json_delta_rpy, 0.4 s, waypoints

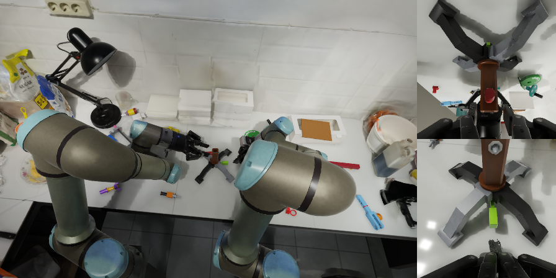R 468 -156 43, -5 50 -86, 100 10 0, 1. L 454 -12 149, 8 -87 -49, 100 9 0, 38. Camera -96 -38 1053, 56 2 -83, 6 -100 2

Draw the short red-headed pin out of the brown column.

{"right": {"position": {"x": 0.0, "y": -2.6, "z": 1.2}, "rotation": {"roll": -0.1, "pitch": -0.1, "yaw": 0.0}, "grip": 0.00}, "left": {"position": {"x": -4.7, "y": 39.4, "z": 27.2}, "rotation": {"roll": 0.6, "pitch": 0.0, "yaw": 0.6}}}
